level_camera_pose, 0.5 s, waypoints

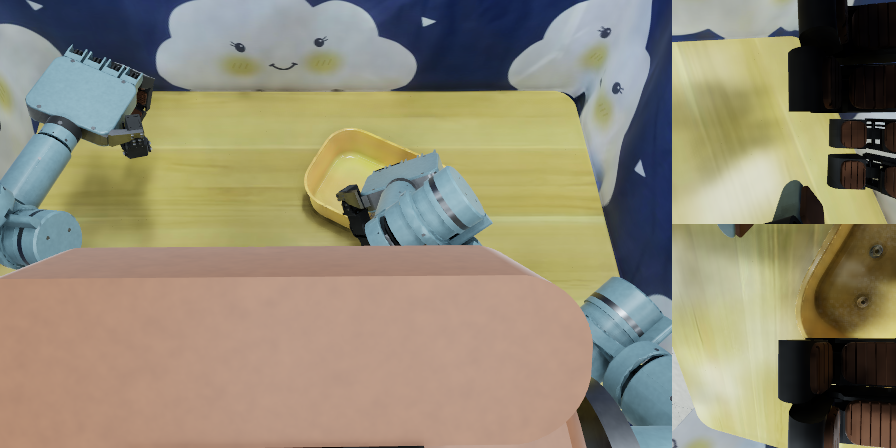R 112 773 366, 26 75 -60, -53 -41 -74, 144, tips -77 -43 123, -127 -207 89, -99 -215 88, -14 -82 62, 5 -92 53. L -290 681 496, -16 99 2, -9 -3 100, 20, tips -72 82 101, -70 109 105, -48 122 106, -12 82 60, 8 91 52. Camera 846, 1 90 44, 100 -1 0
R528693341526575440447459426144t500500500i500500500m500500500r500500500l500500500 L427670374484599502491497600020t500500500i500500500m500500500r500500500l500500500

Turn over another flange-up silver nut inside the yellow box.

R527693343525575439445460427145r500500499 L427670374484599502491497600021
